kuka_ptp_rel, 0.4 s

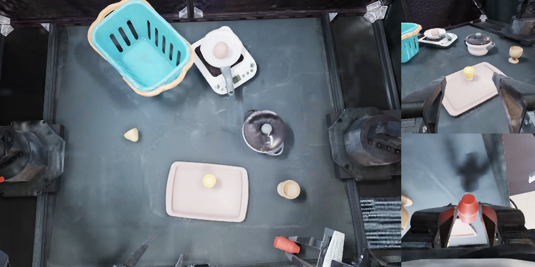R joints 67 12 34 -44 53 -59, -258 -227 45, 21 50 -84, -92 39 0, 27. L joints -56 39 -5 73 103 -127, -223 76 161, 81 -58 -10, -58 -81 0, 64. Camera -94 4 739, 20 -2 -98, -4 -100 1

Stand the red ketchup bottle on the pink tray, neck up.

R: PTP_REL {A1 -20.50, A2 1.92, A3 -15.81, A4 23.75, A5 8.90, A6 -13.45}
R: GRIP(17.3)
L: PTP_REL {A1 0.01, A2 0.15, A3 -0.19, A4 -0.03, A5 0.11, A6 0.09}
L: GRIP(65.2)
